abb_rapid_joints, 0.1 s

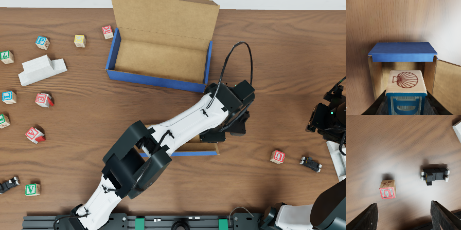R joints -26 92 73 -72 -1 -1, 247 -372 154, 0 0 -100, -44 -90 0, 49. L joints -53 128 104 -67 -1 37, 269 -84 66, 0 1 -100, -100 -2 0, 30. Camera 40 41 903, 32 -2 -95, 0 -100 2
T_ROB_R: MoveAbsJ [-26.3,91.5,73.3,-72.2,-1.1,-1.4], vmax, fine, tool0;
T_ROB_R: g_MoveTo 49.3;
T_ROB_L: MoveAbsJ [-52.9,127.5,104.0,-66.6,-1.0,37.4], vmax, fine, tool0;
T_ROB_L: g_MoveTo 30.2;

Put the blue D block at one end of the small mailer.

T_ROB_R: g_MoveTo 50.5;
T_ROB_L: MoveAbsJ [-52.7,127.7,100.8,-63.1,-0.6,37.4], vmax, fine, tool0;
T_ROB_L: g_MoveTo 18.8;
